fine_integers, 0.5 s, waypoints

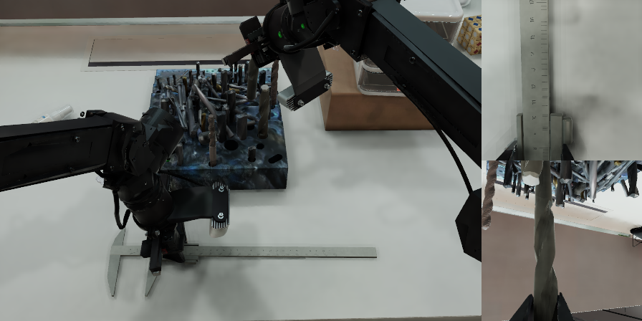R 514 -43 250, 68 35 -65, -53 84 -9, 16. L 325 78 14, -3 -30 -95, -100 5 1, 29. Camera -124 13 718, 66 -4 -75, -5 -100 1
51359,-4325,24960,-6801,21762,1874,1567,32480,7798,1373,19989,-21001,2922,2937

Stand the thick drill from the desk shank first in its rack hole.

51375,-4038,21689,-7481,22177,2240,0,32491,7794,1372,19994,-21007,2937,1838
